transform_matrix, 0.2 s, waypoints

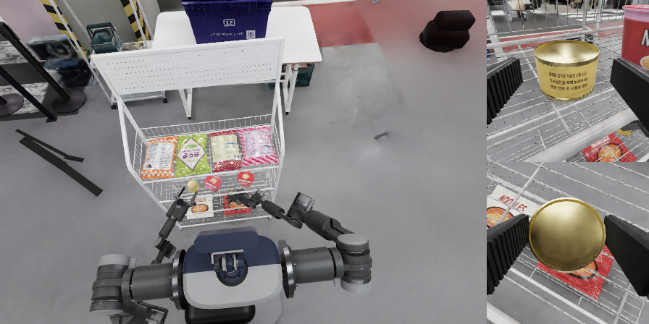R 580 6 -490, 55 32 -77, 49 -87 -2, 61. L 521 234 -232, 88 -43 -18, -44 -90 0, 73. Camera -104 -42 1163, 48 -3 -87, -10 -100 -2
right matrix: 0.677 0.485 0.553 0.580 0.361 -0.874 0.324 0.006 0.641 -0.020 -0.767 -0.490; gripper: 0.061
left matrix: 0.164 -0.438 0.884 0.521 -0.084 -0.899 -0.430 0.234 0.983 -0.004 -0.184 -0.232; gripper: 0.073

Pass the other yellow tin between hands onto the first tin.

right matrix: 0.669 0.496 0.553 0.571 0.376 -0.868 0.324 -0.001 0.641 -0.008 -0.767 -0.477; gripper: 0.054
left matrix: 0.174 -0.437 0.883 0.494 -0.085 -0.900 -0.428 0.246 0.981 0.000 -0.193 -0.228; gripper: 0.075
